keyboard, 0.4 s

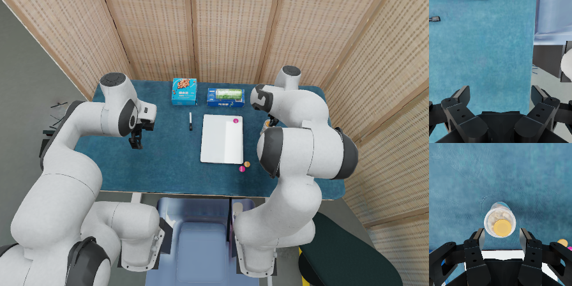R 301 961 641, 0 100 0, -6 0 -100, 49. L -270 824 456, 0 100 -1, -4 -1 -100, 85. Camera 1124, 2 88 47, 100 -2 0

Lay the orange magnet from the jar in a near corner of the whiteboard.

R> f20 x1
